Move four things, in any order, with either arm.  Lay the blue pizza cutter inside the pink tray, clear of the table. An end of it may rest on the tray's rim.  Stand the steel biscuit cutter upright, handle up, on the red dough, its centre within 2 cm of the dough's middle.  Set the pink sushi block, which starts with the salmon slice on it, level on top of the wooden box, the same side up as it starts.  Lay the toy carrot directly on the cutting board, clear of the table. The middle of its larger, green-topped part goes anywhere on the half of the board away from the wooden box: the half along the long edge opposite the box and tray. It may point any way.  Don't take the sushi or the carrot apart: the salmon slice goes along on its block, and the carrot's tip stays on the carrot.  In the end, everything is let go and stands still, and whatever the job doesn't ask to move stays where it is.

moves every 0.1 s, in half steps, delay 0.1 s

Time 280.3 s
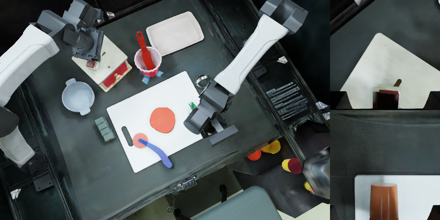C579 R534703284513595472410499456037 L438682335504595532598502480032

R495528509 L522512514503508495490
R494526510 L518512512502508497490
R497522510 L517512510502508497490
R497512505 L517512510500506496490
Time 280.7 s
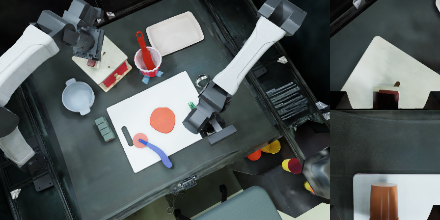C579 R534706285514595473410501456037 L439682336506594534598502479032

R497504498 L513512505
R497500496 L508508502
L504502500
hold
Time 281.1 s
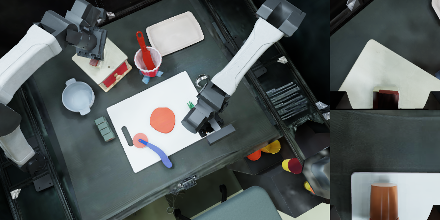C579 R533707285513595472410500456037 L440684337508594533597500477032

hold
hold
R502500501501502498527 L500498500500500500540
R502500501501502498527 L500498500500500500540
R502500501501502498526 L500498500502500501540
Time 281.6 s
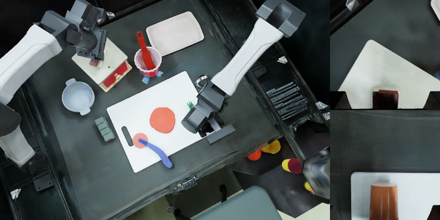C579 R533707285513595472410500456061 L440684337508594533597500477064

R502498501501502498507 L498498499502500501519
hold
hold
hold
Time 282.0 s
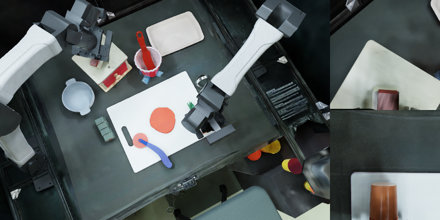C579 R533707285514595472410500456064 L440684337508594533597500477074

hold
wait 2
R498474508 L498482495
R494450515 L499468490
R484406521 L495444481
